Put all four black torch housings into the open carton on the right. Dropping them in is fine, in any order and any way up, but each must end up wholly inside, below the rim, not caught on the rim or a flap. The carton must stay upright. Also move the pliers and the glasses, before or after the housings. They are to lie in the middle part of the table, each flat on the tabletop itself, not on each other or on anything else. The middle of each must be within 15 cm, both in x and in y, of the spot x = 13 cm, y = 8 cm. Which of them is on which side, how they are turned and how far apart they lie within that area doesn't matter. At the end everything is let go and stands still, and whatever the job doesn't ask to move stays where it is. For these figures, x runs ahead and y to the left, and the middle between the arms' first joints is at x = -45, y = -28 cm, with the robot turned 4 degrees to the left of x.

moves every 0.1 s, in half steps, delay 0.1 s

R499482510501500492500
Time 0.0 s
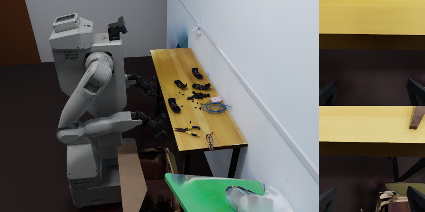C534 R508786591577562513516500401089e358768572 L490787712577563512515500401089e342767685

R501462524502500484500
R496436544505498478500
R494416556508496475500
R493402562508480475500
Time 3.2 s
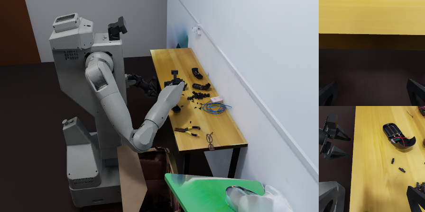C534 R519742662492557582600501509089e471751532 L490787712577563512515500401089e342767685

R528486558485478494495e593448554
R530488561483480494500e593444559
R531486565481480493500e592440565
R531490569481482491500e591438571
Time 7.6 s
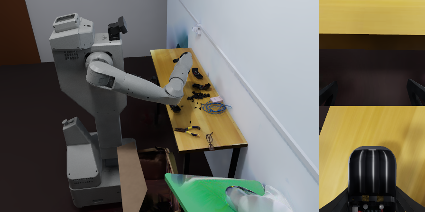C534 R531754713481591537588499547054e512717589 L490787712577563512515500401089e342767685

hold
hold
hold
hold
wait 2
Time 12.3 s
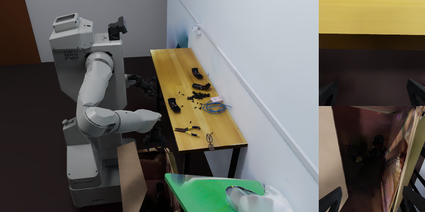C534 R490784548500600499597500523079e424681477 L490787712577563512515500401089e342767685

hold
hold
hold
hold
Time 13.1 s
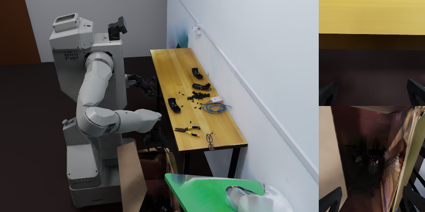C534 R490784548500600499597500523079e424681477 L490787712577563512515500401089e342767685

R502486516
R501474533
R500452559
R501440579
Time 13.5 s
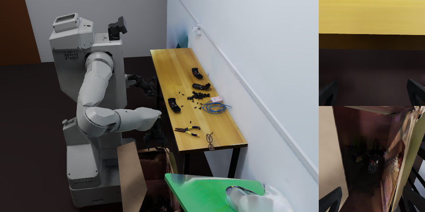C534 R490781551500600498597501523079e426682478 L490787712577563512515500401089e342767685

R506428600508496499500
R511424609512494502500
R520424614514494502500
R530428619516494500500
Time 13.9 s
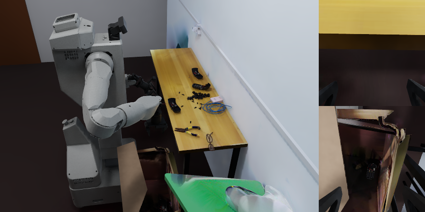C534 R491767569498600503597501524079e435686480 L490787712577563512515500401089e342767685

R534442616518492503500
R539452611516492504500
R550468602516494504500
R558476601516494504500e595558556
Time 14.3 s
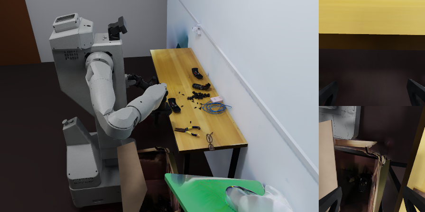C534 R498755590496599514596500528079e452693486 L490787712577563512515500401089e342767685

R561488597516494504500e590562561
R559502599515494506500e588562567
R556512605515494510500e590560575
R561502610515494508500e590554581
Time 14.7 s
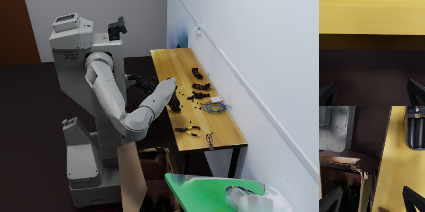C534 R510753607493597523595499531079e468703496 L490787712577563512515500401089e342767685

R558502605514494504500e582548580
R550508602512494504500
R531510581508496503500
R520508559
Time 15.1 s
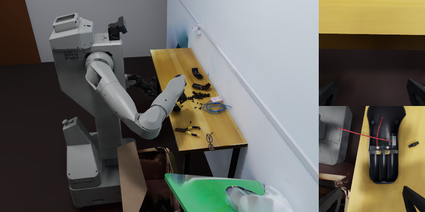C534 R521754625490595531594500533079e482711509 L490787712577563512515500401089e342767685

R506504529
R503502508
hold
hold
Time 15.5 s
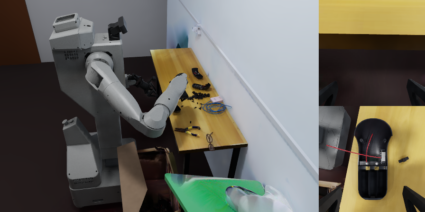C534 R522755631489594532594499535079e486714514 L490787712577563512515500401089e342767685

hold
R499516504500500502500
R497530510
R494544517500498500500
R487554522
R487548522
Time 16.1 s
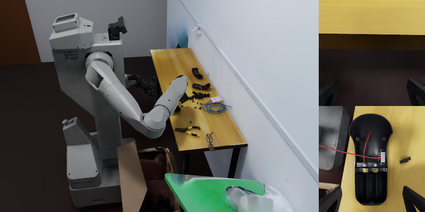C534 R523760632489594532594499534079e486716515 L490787712577563512515500401089e342767685

R489540519
R494532513
R494526511
R497518510
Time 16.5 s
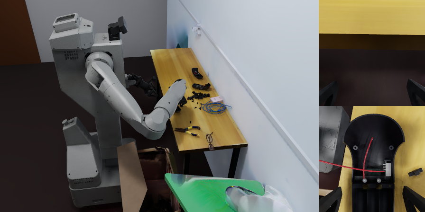C534 R521767635489594532594500534079e486719517 L490787712577563512515500401089e342767685

R497514508
R497506506500498500460
R497502506500498500460
R497502504500498500460
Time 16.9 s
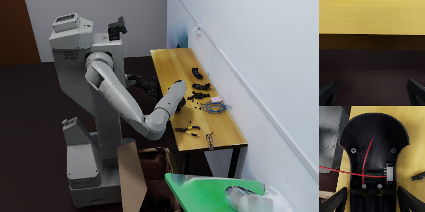C534 R521769635489594531594500534060e486720518 L490787712577563512515500401089e342767685

R497502504500498500460
R497502504500498500460
R497502504500500500460
R496484499
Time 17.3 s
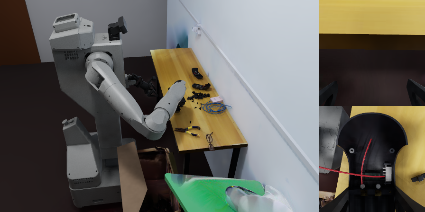C534 R521769636489594531594500535054e486721518 L490787712577563512515500401089e342767685

R492466497
R491442495
R493424493
R497432492
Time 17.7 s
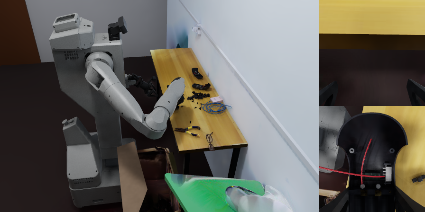C534 R518763636487594531593501536054e487719518 L490787712577563512515500401089e342767685

R499448492
R499474494
R499490496
R499496496
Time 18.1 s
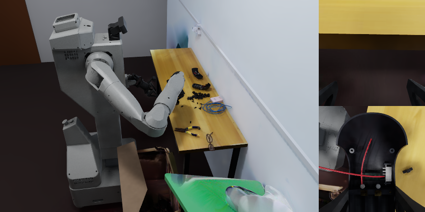C534 R518754635489594532593499536054e488714517 L490787712577563512515500401089e342767685

R499496496
hold
hold
hold
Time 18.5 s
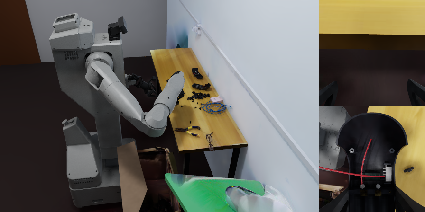C534 R518754635489594531594499535054e487714516 L490787712577563512515500401089e342767685

hold
R493496479
R486494458
R472498425494502499490
R461504406490504497490
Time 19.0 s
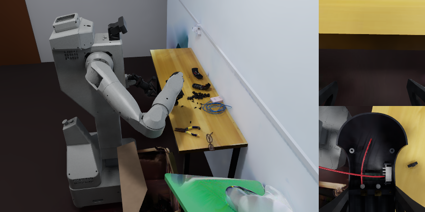C534 R516753632489594532594499535054e485713513 L490787712577563512515500401089e342767685

R452504398490504497490
R452508398490504497490
R453510401489504494490
R455512401489504494490
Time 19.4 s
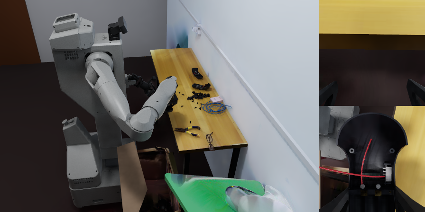C534 R507753614490596526594501533054e472706499 L490787712577563512515500401089e342767685

R459518401489504494490
R462524398486506496490
R465532392486506496490
R471536391486506496490
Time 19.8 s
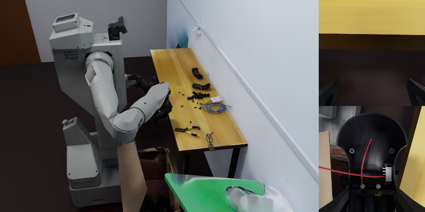C534 R498757593495598518595500530054e453696486 L490787712577563512515500401089e342767685

R475548377484506496490
R476556369484506496490
R481562366484506496490
R485566365484506498490
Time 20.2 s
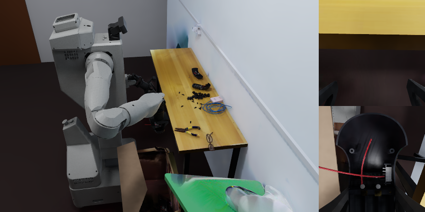C534 R494764574498599510596499528054e437687480 L490787712577563512515500401089e342767685

R493562378486506498490
R494556396490506499490
R496542427494502499490e480468497
R495530447e490474499
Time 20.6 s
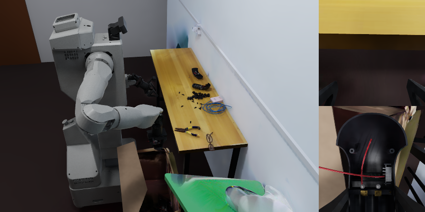C534 R492777548500600501597500523054e424677477 L490787712577563512515500401089e342767685

R498520471498498500526
R491516481498500502526
R495506495498500502523
R502500500500500500505
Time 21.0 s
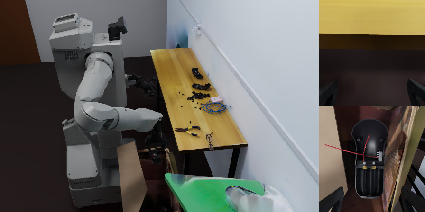C534 R491781543500600500597500524076e423675477 L490787712577563512515500401089e342767685

R502500500
hold
hold
hold
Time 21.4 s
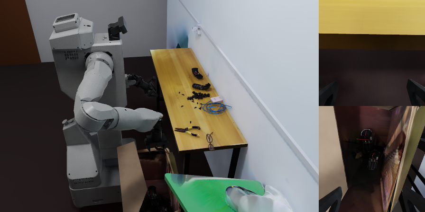C534 R491780543500600499597500524079e423675477 L490787712577563512515500401089e342767685

hold
hold
hold
hold
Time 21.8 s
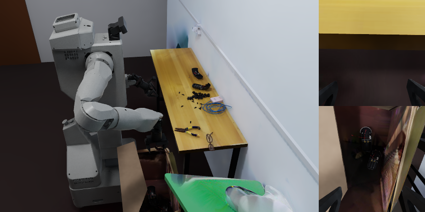C534 R492780543500600499597500524079e423675477 L490787712577563512515500401089e342767685

hold
hold
R506476501
R510452501
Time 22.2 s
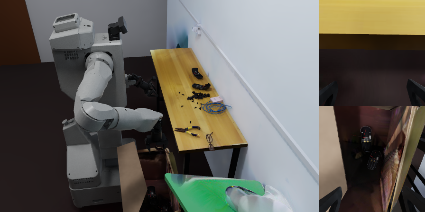C534 R492780543500600500597500524079e422674477 L490787712577563512515500401089e342767685

R534420501
R550402501
R586404504502506500494
R609416503505510505494
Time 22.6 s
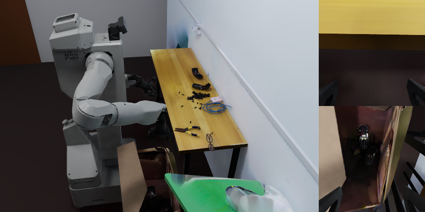C534 R499764543499600499597501523078e423674477 L490787712577563512515500401089e342767685

R624446509507510505494
R621470517509510505500
R615488516511510508500
R613496514509512509500
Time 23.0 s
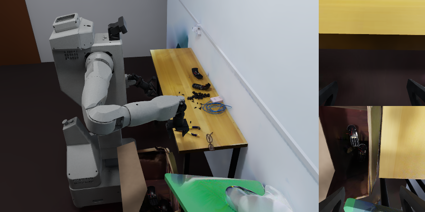C534 R519753543496600503599504516071e434682479 L490787712577563512515500401089e342767685

R613498512509512507500
R617498512509510505500
R617500512509510505493e592570551
R615502514509510505493e593564558
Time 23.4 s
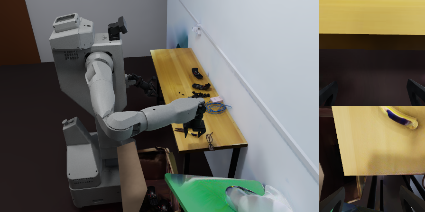C534 R540753543490599509599509508071e451694485 L490787712577563512515500401089e342767685

R613514516509510507495
R611526514507508509500
R595512517505506505500
R572504518504504503500
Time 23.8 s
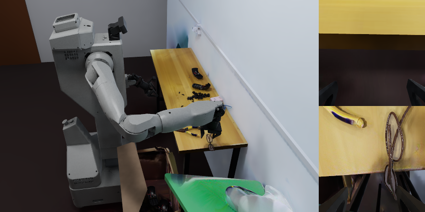C534 R561754543487598515599513501063e468704496 L490787712577563512515500401089e342767685

R535502513e531494521
R509504505e510488503
R502494498
R505488497
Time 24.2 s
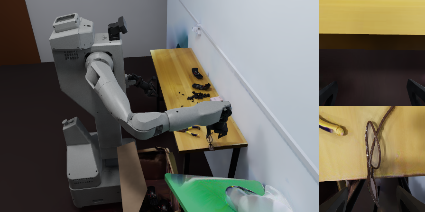C534 R570756546485598516599515500063e476705502 L490787712577563512515500401089e342767685

hold
hold
hold
R495522503500504500485
R493542509500506500485
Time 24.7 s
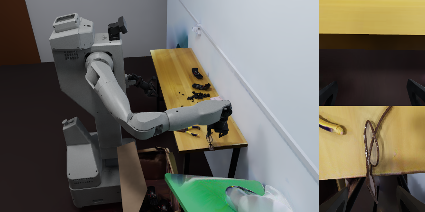C534 R571755546486598517599514500059e476705501 L490787712577563512515500401089e342767685

R489552509502504500493
R486550510
R491538509e498496498
R493530509e502490498
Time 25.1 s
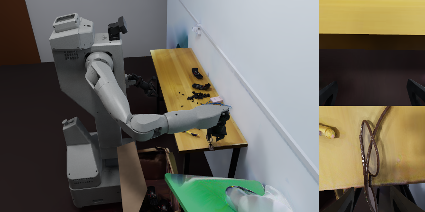C534 R569764547487598518599514498046e474707501 L490787712577563512515500401089e342767685

R499514504
R506504503
R502508502
R497510504
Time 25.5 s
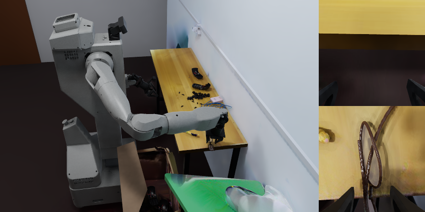C534 R569768548487598517599513498046e474707501 L490787712577563512515500401089e342767685

R497508504500502502460
R497506504500500502460
R500502502500500500468e502492498
R500502502500500500486e502490498
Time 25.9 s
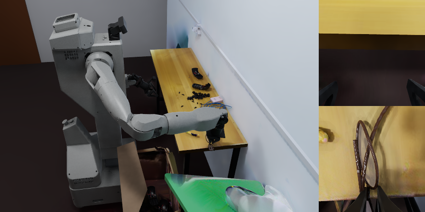C534 R569768548487598517599514498014e474707501 L490787712577563512515500401089e342767685

R500504502500500500487
R500502502500500500487
R496484501
R492466503
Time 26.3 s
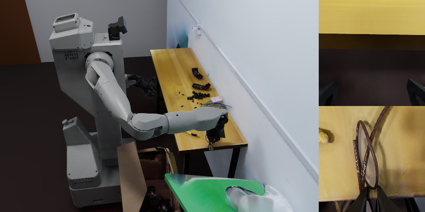C534 R569768548487598517599514498014e475706501 L490787712577563512515500401089e342767685

R488442502
R490424499
R494428497
R498444498
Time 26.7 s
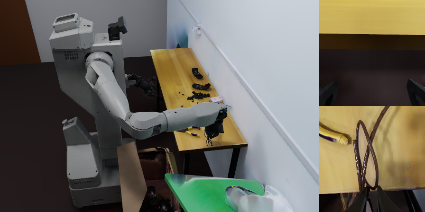C534 R566759549486597517599514498014e473703499 L490787712577563512515500401089e342767685

R498472498
R498490498e501482496
Re501486496
R502490498
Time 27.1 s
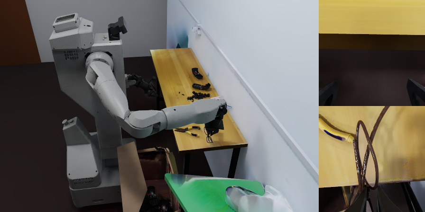C534 R565755549486598517599514498014e473700498 L490787712577563512515500401089e342767685

R506484499
R502492498
hold
hold
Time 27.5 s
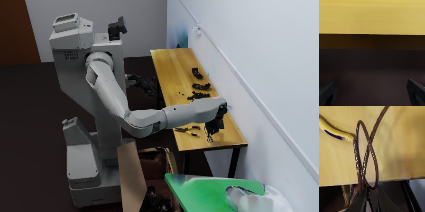C534 R566754549487598517599514498014e473699498 L490787712577563512515500401089e342767685

hold
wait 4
R495500522
R490500543500498500490
R485500579500492500490
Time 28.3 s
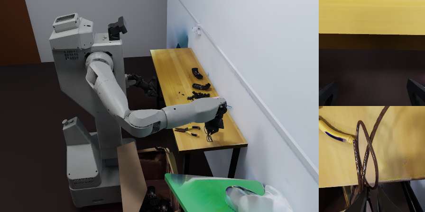C534 R565754550487598517599514497014e473699498 L490787712577563512515500401089e342767685

R484500603500490500490
R480500630500486500490
R476500642500484500490
R476498644500482498490e552502546
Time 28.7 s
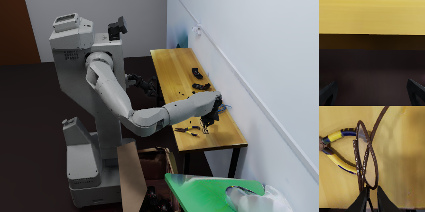C534 R561754570485598516599514502014e478701502 L490787712577563512515500401089e342767685

R476498644502480498490e558498551
R478490644502480498490
R481486647502480498490
R477494648500478498490
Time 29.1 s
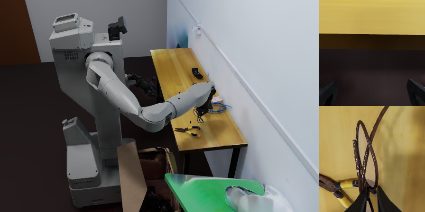C534 R556754593483597515598515512014e487702510 L490787712577563512515500401089e342767685

R471500645500478500490
R469500645500478500490e565490586
R471500645500478500490e564484592
R478486644500478498490
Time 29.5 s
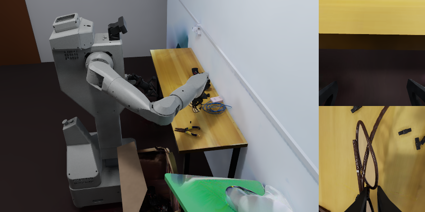C534 R551755620481597513596515525014e499703524 L490787712577563512515500401089e342767685

R482482645503480496490
R477494638502480498490
R473502634500482500490e546484605
R474504630500482500490e542476607
